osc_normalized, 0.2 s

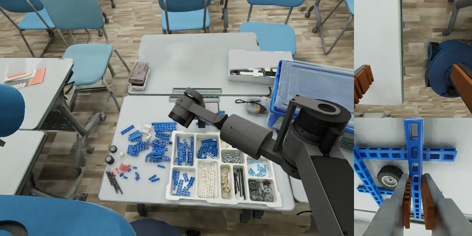R 545 -244 37, 35 -14 -93, 3 99 -14, 8. L 305 434 225, -2 -3 -100, 7 -100 2, 68. Camera 79 -212 749, 54 10 -84, 7 -100 -7

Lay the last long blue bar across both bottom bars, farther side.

[-0.006, -0.004, -0.004, -0.001, 0.002, -0.004, 0.91, 0.000, 0.000, 0.000, 0.000, 0.000, 0.000, -1.00]
